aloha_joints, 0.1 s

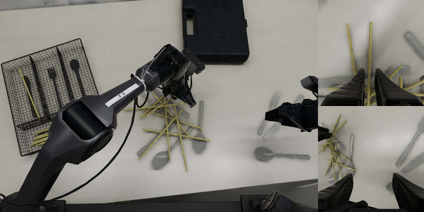R joints -38 85 -44 36 67 -49, 234 -331 145, 24 49 -83, -5 -85 -52, 59. L joints -46 140 -117 -1 64 8, 357 -74 50, 9 -10 -99, -80 -60 -1, 15. Camera -2 0 849, 37 -3 -93, -3 -100 2
[-0.798, 2.441, -2.037, -0.021, 1.122, 0.132, 0.15, -0.655, 1.477, -0.771, 0.621, 1.172, -0.857, 0.59]

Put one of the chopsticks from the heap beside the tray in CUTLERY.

[-0.796, 2.491, -2.027, -0.020, 1.089, 0.134, 0.15, -0.655, 1.477, -0.771, 0.621, 1.172, -0.857, 0.60]
